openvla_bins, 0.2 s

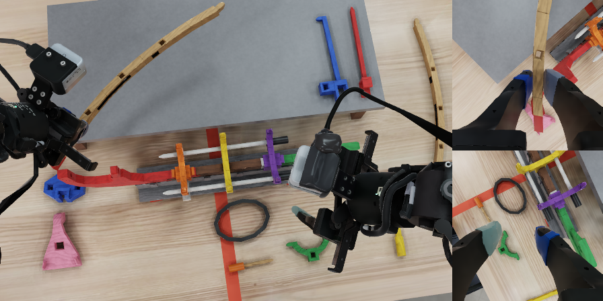R 99 58 661, -54 5 84, 32 -91 26, 35. L -191 -32 680, 30 -7 95, 82 53 -22, 10. Camera 824, 0 -26 -97

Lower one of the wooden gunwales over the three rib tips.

128 128 128 128 128 128 91 150 123 129 128 131 156 0
